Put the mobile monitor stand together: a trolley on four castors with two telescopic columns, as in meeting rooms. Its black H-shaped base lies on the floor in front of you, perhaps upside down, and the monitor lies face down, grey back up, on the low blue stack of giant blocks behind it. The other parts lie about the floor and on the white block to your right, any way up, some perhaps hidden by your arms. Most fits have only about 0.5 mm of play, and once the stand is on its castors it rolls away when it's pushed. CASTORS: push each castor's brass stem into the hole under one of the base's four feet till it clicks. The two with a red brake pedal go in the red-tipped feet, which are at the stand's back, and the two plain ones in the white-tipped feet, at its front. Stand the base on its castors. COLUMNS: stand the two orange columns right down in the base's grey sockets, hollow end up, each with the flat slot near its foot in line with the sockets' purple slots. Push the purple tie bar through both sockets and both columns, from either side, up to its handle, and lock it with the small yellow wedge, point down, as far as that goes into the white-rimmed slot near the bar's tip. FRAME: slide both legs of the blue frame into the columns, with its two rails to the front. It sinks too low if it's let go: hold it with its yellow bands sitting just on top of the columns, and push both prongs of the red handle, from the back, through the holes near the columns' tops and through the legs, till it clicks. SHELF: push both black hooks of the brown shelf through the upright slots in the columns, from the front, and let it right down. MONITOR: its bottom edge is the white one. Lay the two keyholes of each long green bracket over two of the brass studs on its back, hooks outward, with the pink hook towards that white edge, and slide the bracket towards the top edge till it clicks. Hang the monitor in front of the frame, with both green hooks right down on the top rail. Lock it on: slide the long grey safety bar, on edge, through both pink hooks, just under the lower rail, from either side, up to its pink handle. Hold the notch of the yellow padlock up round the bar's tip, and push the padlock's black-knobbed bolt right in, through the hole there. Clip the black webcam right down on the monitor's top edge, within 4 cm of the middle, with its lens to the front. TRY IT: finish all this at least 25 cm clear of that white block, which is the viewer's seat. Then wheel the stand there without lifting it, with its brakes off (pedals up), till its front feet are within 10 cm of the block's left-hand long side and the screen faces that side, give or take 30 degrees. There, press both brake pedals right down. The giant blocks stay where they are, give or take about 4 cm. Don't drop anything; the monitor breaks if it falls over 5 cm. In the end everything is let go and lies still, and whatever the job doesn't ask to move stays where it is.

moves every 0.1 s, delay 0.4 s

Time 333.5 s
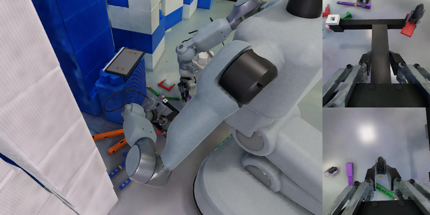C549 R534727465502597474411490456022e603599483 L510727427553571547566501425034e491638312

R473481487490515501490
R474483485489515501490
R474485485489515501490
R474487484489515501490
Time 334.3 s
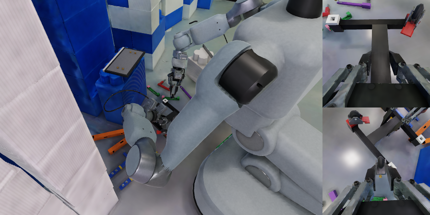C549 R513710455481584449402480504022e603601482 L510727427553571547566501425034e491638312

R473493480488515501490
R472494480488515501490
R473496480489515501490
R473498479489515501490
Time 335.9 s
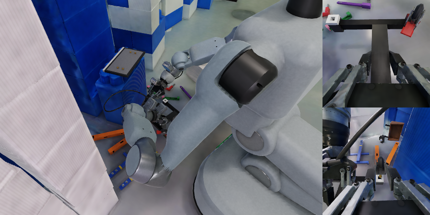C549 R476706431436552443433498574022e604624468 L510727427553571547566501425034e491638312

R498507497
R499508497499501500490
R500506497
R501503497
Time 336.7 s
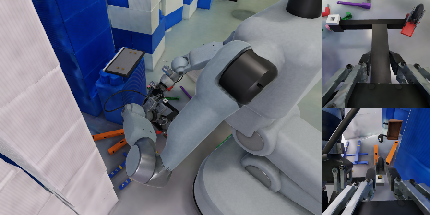C549 R475710431435551444435499576022e603627466 L510727427553571547566501425034e491638312

R500500498
R500500498
R500500498
R500500498
R500500498
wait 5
R500503500
R500505500
R500506501
R501506502
R501506502
R501506501
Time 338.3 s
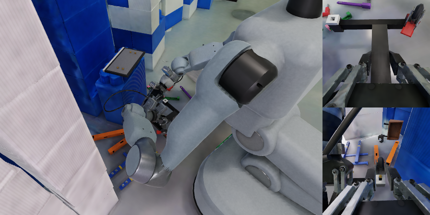C549 R475711430435551444434499576022e602627465 L510727427553571547566501425034e491638312

R501507501
R501509501
R502508501
R503509502
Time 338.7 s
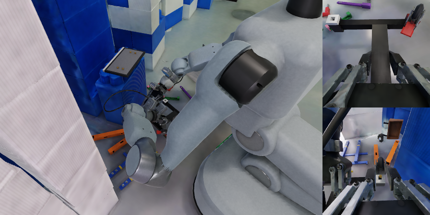C549 R475713430435551444435499576022e601628464 L510727427553571547566501425034e491638312

R503511502 L501499501
R503511502 L501499501
R503511502
R503512502
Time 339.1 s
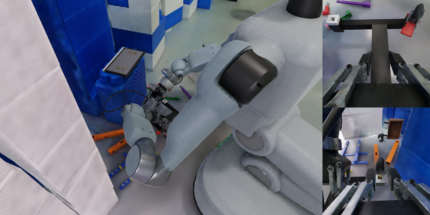C549 R474714430434550443434499575022e600629463 L509727426553571547566501425034e491638312

R503511503
R503509503
R502507502
R501504501
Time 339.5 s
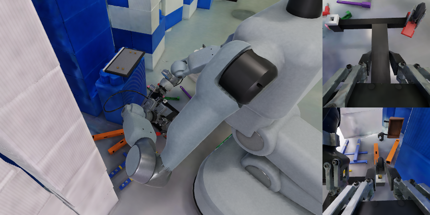C549 R474716430434550444434499576022e599629462 L509727426553571547566501425034e491638312

R501504501
R501504501
R501503501
R501502501
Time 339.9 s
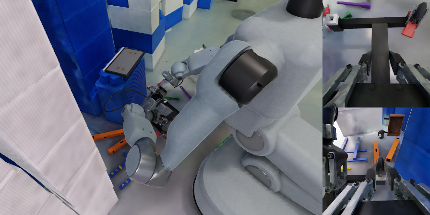C549 R475718430435551444435500576022e599630462 L509727426553571547566501425034e491638312

R501502501
R501502501
hold
hold
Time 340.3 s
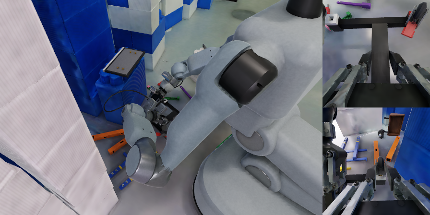C549 R475719430435551444435499576022e598630461 L509727426553571547566501425034e491638312

hold
R500501501500500500517
R500500501500500500517
R500500501500500500515
R500500500500500500505
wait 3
R510492509
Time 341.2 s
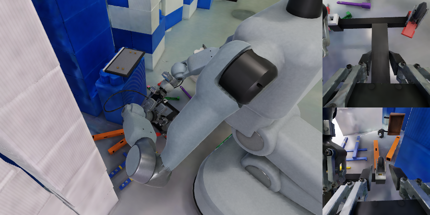C549 R475720430435551444434499576037e599630462 L509727426553571547566501425034e491638312

R520485517501500499500
R517487518
R516487515502499499500
R522487514504497497500
R526489521506498496500
R526490519506497496500
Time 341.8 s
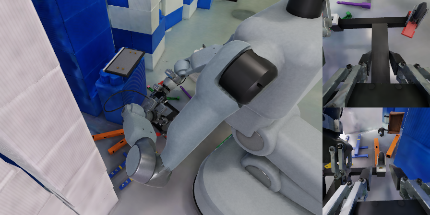C549 R481717436435553445435499576037e605627466 L509727426553571547566501425034e491638312

R528493518507496495500
R530495521508496494500e521487511
R519495514505497497500e515494505
R518496513504498497500
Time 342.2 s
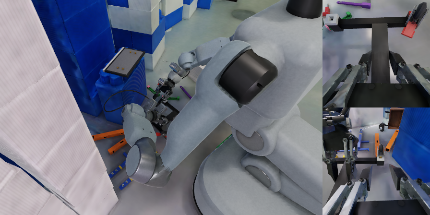C549 R491713442440560446432498573037e613622471 L509727426553571547566501425034e491638312

R526500516506496495500
R531500523508496494500
R519499515506498496500
R520501513505498496513
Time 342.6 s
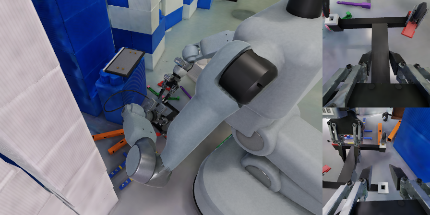C549 R501713448447568449428497570037e619617475 L509727426553571547566501425034e491638312

R526503516507496495513
R531505523508496494509
R519502514505498497500e511497501
R520503514505498497500e511498500
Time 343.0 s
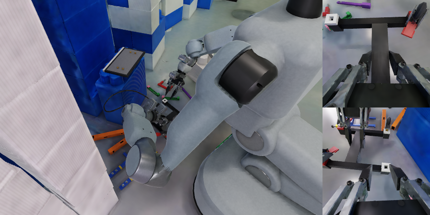C549 R511713454455576453425496566041e624613478 L509727426553571547566501425034e491638312

R526505516506497495500
R531507521507497494500
R519503514505498496500
R520505514505498496500
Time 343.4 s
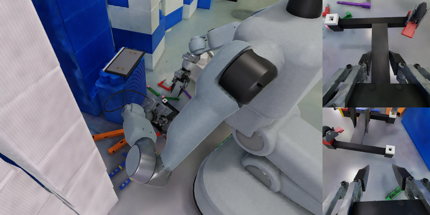C549 R521715461462583459422495562050e628610479 L509727426553571547566501425034e491638312

R525507517506496495500
R531509522508496494500
R520505515505498496500e509499499
R519506513504498496500e509501498
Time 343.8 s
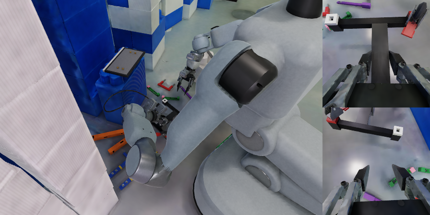C549 R531718468469588465419495559050e632607480 L509727426553571547566501425034e491638312

R524510516506498496500
R531513520507497495500
R521509512505498496500
R519509512504498496500
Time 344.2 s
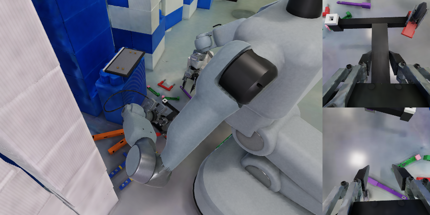C549 R540721474477593471416496554050e634606480 L509727426553571547566501425034e491638312

R523512517506497495500
R528515520507497494500
R520510514505499496500
R515509512504499498500
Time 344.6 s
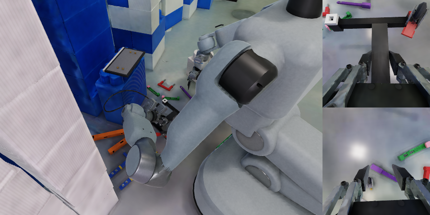C549 R550726480484596478414497551050e637605480 L509727426553571547566501425034e491638312

R515510511504499498500
R516510509503499497500
R513508507502499497500
R510506507e503505497
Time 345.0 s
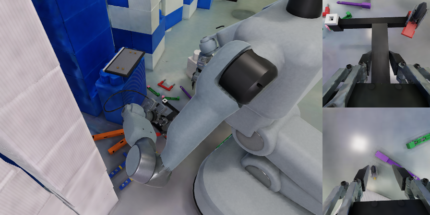C549 R558731486490598485412498548050e637605480 L509727426553571547566501425034e491638312

R507505505502499499500e503505497
R506505504
R506504504501500499500
R508504504501500498500
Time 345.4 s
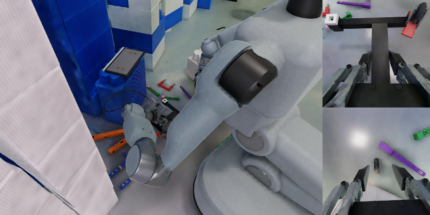C549 R563734489493599488411499546050e638605480 L509727426553571547566501425034e491638312

R508504504502500498500
R505503502
R502502500
hold
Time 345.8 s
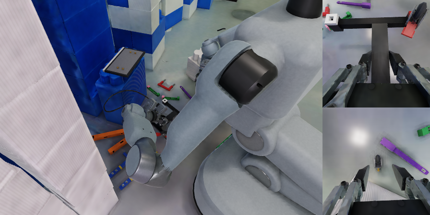C549 R565736491495599490411500545050e638606479 L509727426553571547566501425034e491638312

hold
hold
R500509500499499500500
R499516499499498500500
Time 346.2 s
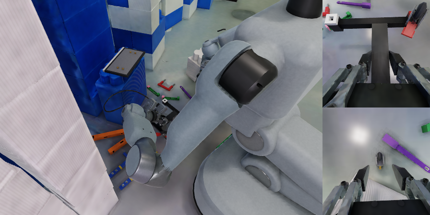C549 R566736491496600491411500545050e638607479 L509727426553571547566501425034e491638312

R501515499
R502512499
R501511500
R500510499
R500507500
R501506500
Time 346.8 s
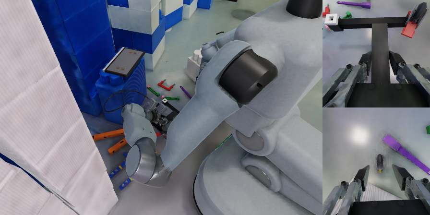C549 R566742491496599491410500544050e636609478 L509727426553571547566501425034e491638312

R500507500
R500508499
R500507499
R501505500
